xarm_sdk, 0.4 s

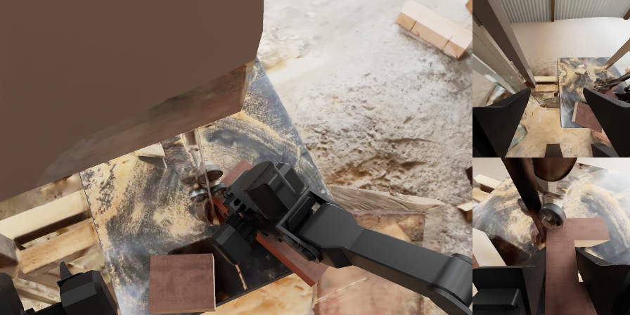R 416 -45 41, 56 28 -78, 44 -90 -1, 36. L 350 251 291, 79 1 -62, 0 -100 -2, 86. Camera 189 58 816, 38 -16 -91, -39 -92 0
right.set_servo_cartesian([416.4, -44.9, 41.1, -179.4, -39.0, 25.5])
right.set_gripper_position(352)
left.set_servo_cartesian([350.5, 251.1, 291.2, -178.2, -51.9, -1.3])
left.set_gripper_position(850)

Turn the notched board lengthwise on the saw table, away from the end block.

right.set_servo_cartesian([428.4, -81.1, 43.2, -179.3, -38.9, 19.2])
right.set_gripper_position(0)
left.set_servo_cartesian([350.5, 251.1, 291.2, -178.2, -51.9, -1.2])
